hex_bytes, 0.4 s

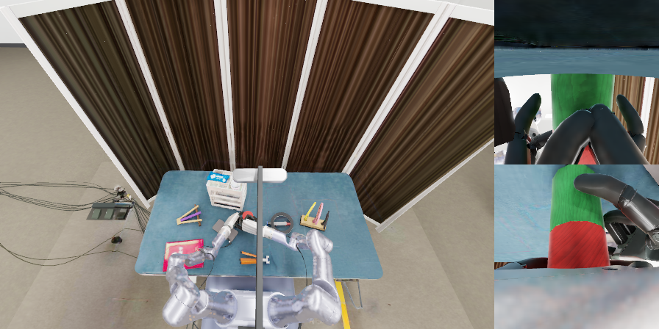R 7 1174 516, -7 69 72, -100 -3 -7, 61, tips -17 89 125, -32 135 145, -31 74 86, -43 74 67, -58 71 57. L 0 1239 515, 98 17 -2, 2 0 100, 82, tips 27 79 135, 43 146 145, 34 77 77, 47 83 63, 62 81 51. Camera 1289, 0 79 62, 100 0 0

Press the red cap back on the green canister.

7E67FF7EC8087FA80957C8008008008008008008008008008008008008008008008007F05ED8067FD7FF09F8037F38097FE8117FF800800800800800800800800800
